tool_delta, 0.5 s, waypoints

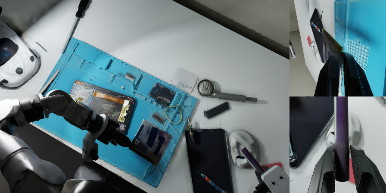R 297 747 -49, -24 80 55, 79 -16 59, 18. L -47 781 20, 70 58 -42, -50 82 29, 4. Camera 861, 0 98 19, 100 0 0

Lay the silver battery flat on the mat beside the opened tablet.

R500500500500500500482 L503519510500499499496
